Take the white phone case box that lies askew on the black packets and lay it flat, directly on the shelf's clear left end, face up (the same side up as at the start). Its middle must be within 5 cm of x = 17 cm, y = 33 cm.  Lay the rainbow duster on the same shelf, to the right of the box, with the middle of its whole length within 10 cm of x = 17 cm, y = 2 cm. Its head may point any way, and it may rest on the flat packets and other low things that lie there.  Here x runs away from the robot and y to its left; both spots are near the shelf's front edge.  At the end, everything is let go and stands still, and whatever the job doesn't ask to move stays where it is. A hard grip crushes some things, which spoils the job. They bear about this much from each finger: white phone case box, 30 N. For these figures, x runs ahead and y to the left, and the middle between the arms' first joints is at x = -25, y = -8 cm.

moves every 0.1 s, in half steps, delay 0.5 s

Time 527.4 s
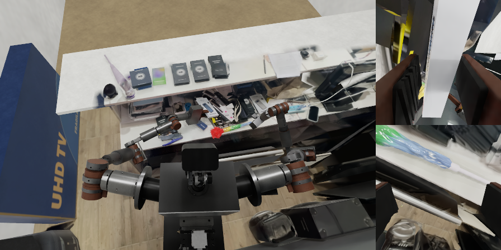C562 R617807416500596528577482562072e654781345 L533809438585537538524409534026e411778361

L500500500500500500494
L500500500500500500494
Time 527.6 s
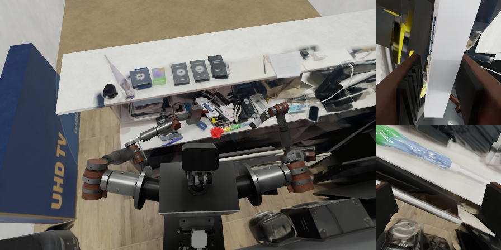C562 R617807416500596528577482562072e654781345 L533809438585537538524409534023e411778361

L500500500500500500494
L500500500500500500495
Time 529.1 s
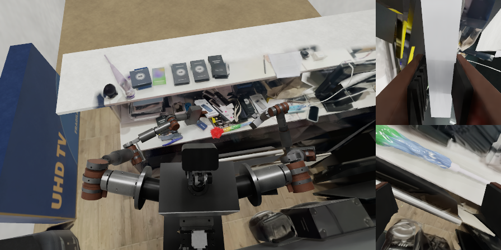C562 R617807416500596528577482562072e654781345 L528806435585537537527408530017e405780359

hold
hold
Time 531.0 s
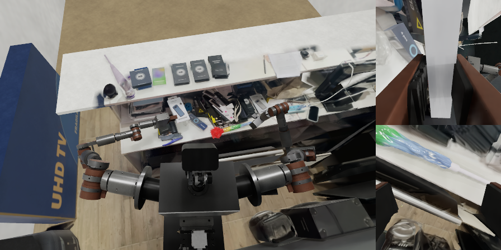C562 R617807416500596528577482562072e654781345 L472795417590525535530405490017e341760351

L462482459497506500500e471444487
L478488477e486466492
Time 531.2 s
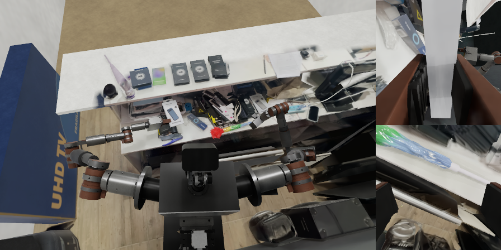C562 R617807416500596528577482562072e654781345 L460791407592524530529405487017e330747348

L491496492e494488497
hold
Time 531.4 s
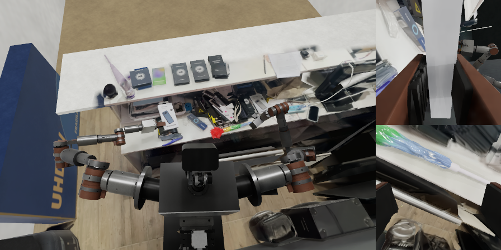C562 R617807416500596528577482562072e654781345 L454788400594524526528405486017e324738346

hold
hold
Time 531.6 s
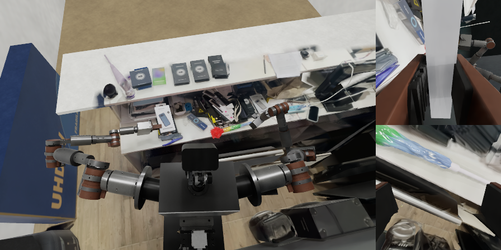C562 R617807416500596528577482562072e654781345 L451786397594524524528405486017e321733345

hold
L481520496496498499500e496496496
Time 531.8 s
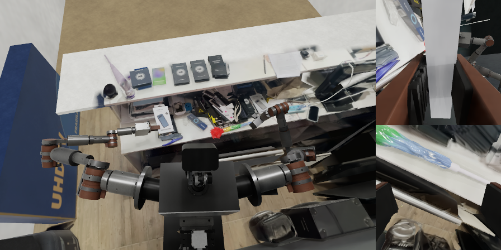C562 R617807416500596528577482562072e654781345 L450786396594525524528405486017e321732345

L433568490485490502500e487486482
L370620478475482509500e475470468
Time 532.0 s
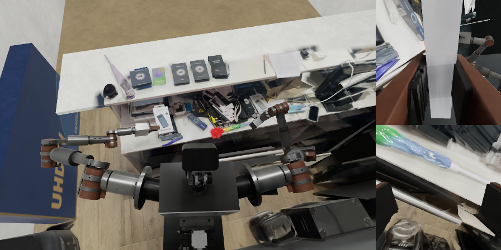C562 R617807416500596528577482562072e654781345 L450786396594525524528405487017e321732345

L324640463472476512500e470458464
L309632454474474514500e475454471
L328602453478478515500e484456482
L387560466489486512500e491470492
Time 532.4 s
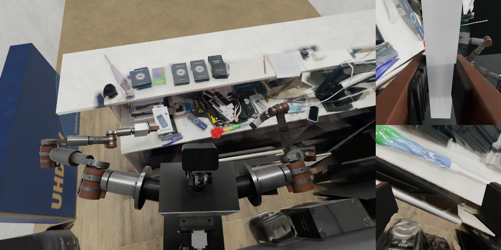C562 R617807416500596528577482562072e654781345 L440795394593527527529404495017e319729342

L454522485496496504500e497488497
L491504495
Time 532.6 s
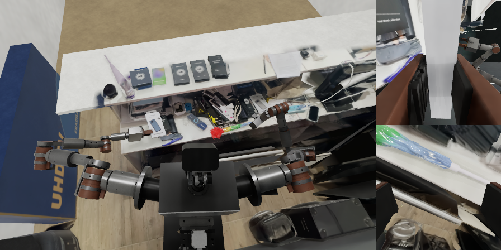C562 R617807416500596528577482562072e654781345 L421809391589533532532406507017e316725339

hold
hold
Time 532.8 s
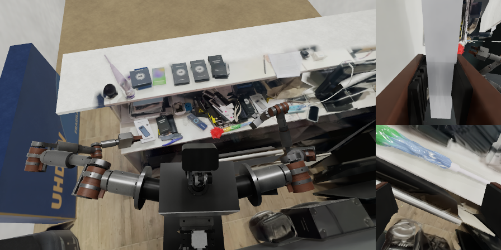C562 R617807416500596528577482562072e654781345 L408818387585539535536408515017e315722337

hold
L501504501498500509517
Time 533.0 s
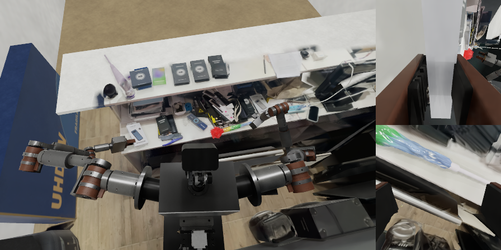C562 R617807416500596528577482562072e654781345 L402821385584541536537409518017e314721337

L504508501494500516517
L506506503492500517523
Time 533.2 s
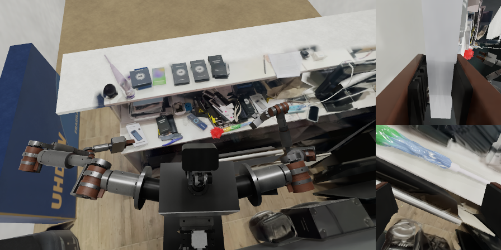C562 R617807416500596528577482562072e654781345 L402821385584541536537409518017e314720337

L507506504494500516517
L493502499498500509505
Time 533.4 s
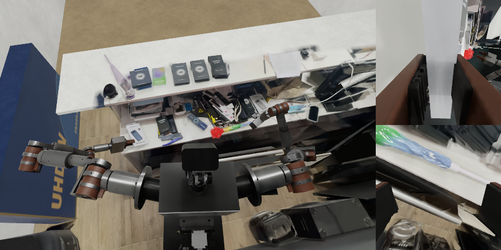C562 R617807416500596528577482562072e654781345 L402821385584541536537409518017e314720337

L480498492e495490490
L473500488e495490490
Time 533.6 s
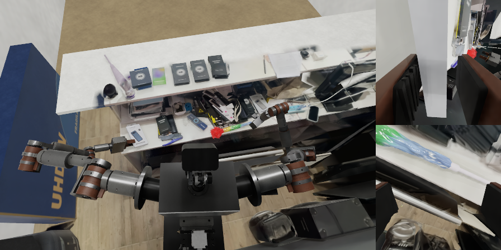C562 R617807416500596528577482562072e654781345 L402822385581547535543412520033e314718337

L471504484
L473504486
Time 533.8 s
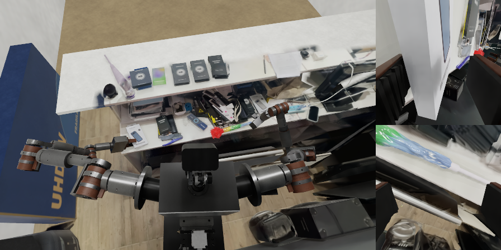C562 R617807416500596528577482562072e654781345 L403823385578553534548415522050e314716338

L478492488
L483482492
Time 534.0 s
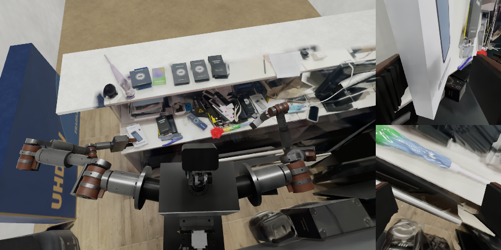C562 R617807416500596528577482562072e654781345 L400822385577553534549415521050e314715337

L484478494
L483480492
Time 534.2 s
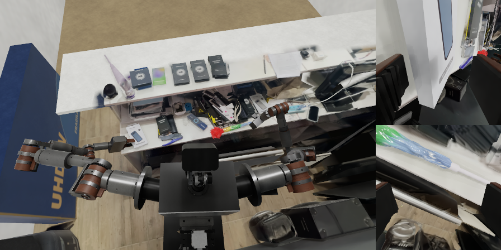C562 R617807416500596528577482562072e654781345 L398822384578553534548415521050e313713337

L486482492
L487482493499500501523
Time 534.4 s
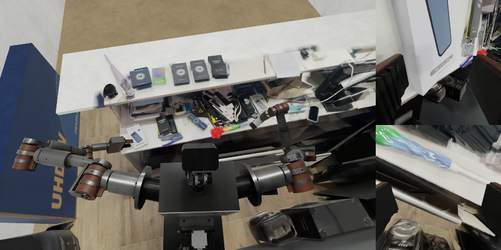C562 R617807416500596528577482562072e654781345 L396821383577553534549415521050e314711337

L484480494499500501523e518464528
L483478492500500500507e521462533
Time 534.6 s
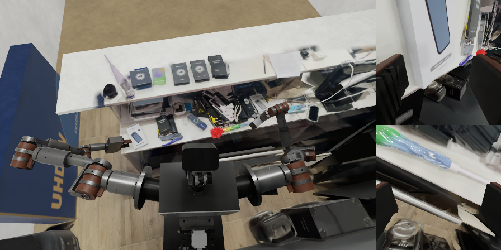C562 R617807416500596528577482562072e654781345 L394819382578553534549415521050e314708338

L484484485
L487484491
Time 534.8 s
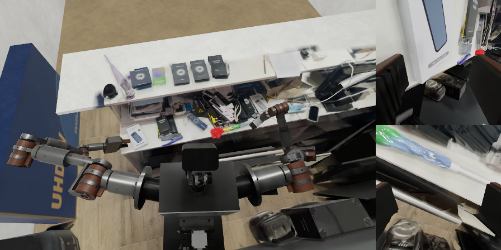C562 R617807416500596528577482562072e654781345 L393817382577553534549415521050e315705340

L493492496
hold
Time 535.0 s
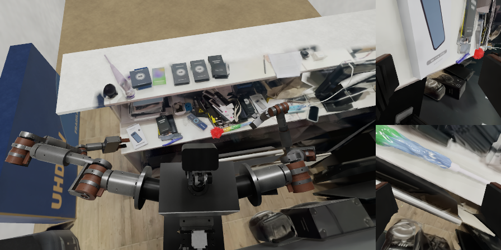C562 R617807416500596528577482562072e654781345 L391813381577553534549415521072e317700343

hold
hold
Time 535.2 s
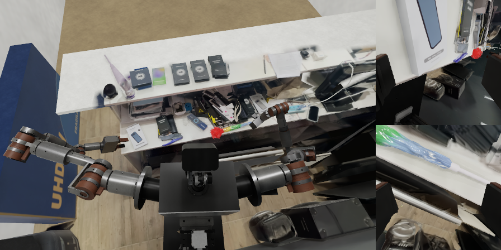C562 R617807416500596528577482562072e654781345 L389812380577553534549415522072e318697345

R497502500500496500500e501498501
R489504503497486500500e506494505
